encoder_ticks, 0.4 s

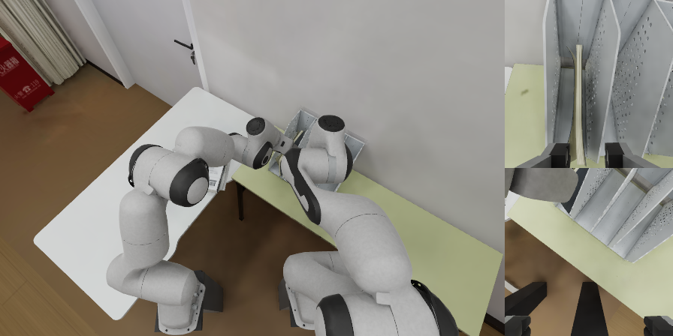R joints -1 -38 0 -158 1 120 45, 331 -253 382, -1 2 -100, -1 -100 -2, 78. L joints -15 31 -23 -116 0 170 49, 535 -176 241, 25 -40 -88, -63 -76 17, 24. Camera -109 -48 1244, 48 0 -88, -3 -100 -2
2042,1616,2047,250,2058,3409,2558,78,1875,2399,1784,729,2053,3988,2606,24

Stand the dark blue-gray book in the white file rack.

2042,1616,2047,250,2058,3409,2558,78,1873,2402,1784,737,2052,3983,2609,26
